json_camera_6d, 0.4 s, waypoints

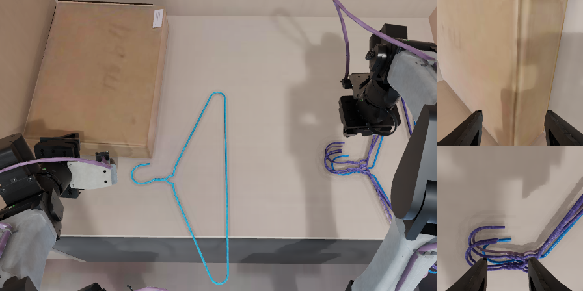R 278 -29 833, -1 42 91, 100 -5 3, 32. L -274 8 780, 5 -43 90, -4 90 43, 49. Camera 836, 0 -38 -93
{"right": {"position": [0.278, -0.029, 0.833], "rotation": [-0.056, -0.908, 0.414, 0.998, -0.048, 0.031], "gripper": 0.032}, "left": {"position": [-0.274, 0.008, 0.780], "rotation": [0.998, 0.058, -0.025, -0.042, 0.902, 0.430], "gripper": 0.049}}

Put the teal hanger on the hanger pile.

{"right": {"position": [0.113, 0.000, 0.828], "rotation": [-0.010, -0.919, 0.395, 1.000, -0.010, 0.004], "gripper": 0.032}, "left": {"position": [-0.273, 0.008, 0.780], "rotation": [0.998, 0.059, -0.026, -0.042, 0.902, 0.431], "gripper": 0.050}}
